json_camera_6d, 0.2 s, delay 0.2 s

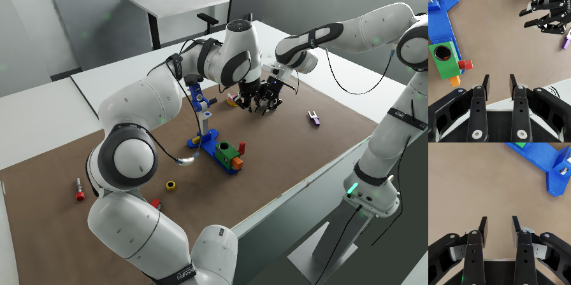R 209 -141 1201, -42 86 30, -88 -46 10, 34. L 147 -133 979, 23 53 82, 86 -51 8, 33. Camera 868, 0 -71 -70
{"right": {"position": [0.209, -0.141, 1.201], "rotation": [-0.224, 0.225, -0.948, -0.881, -0.463, 0.098], "gripper": 0.034}, "left": {"position": [0.147, -0.133, 0.979], "rotation": [-0.459, -0.683, 0.568, 0.857, -0.508, 0.083], "gripper": 0.033}}

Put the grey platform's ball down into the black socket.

{"right": {"position": [0.221, -0.190, 1.236], "rotation": [-0.136, 0.423, -0.896, -0.957, -0.289, 0.008], "gripper": 0.034}, "left": {"position": [0.147, -0.133, 0.979], "rotation": [-0.459, -0.684, 0.568, 0.858, -0.507, 0.083], "gripper": 0.034}}
